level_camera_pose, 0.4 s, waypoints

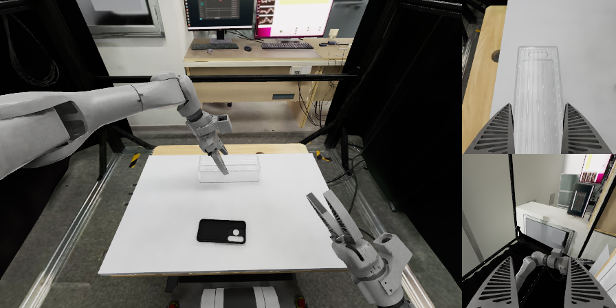R 219 401 256, -49 -43 76, 6 85 52, 103. L -23 558 522, 38 93 1, 3 0 -100, 98. Base. Camera 641, 0 70 71, 100 0 0
R555600314451457576506585552103 L494640381538593501503500400098 B500500500

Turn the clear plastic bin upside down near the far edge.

R555600314451457576506585552104 L494642380538592501503500400058
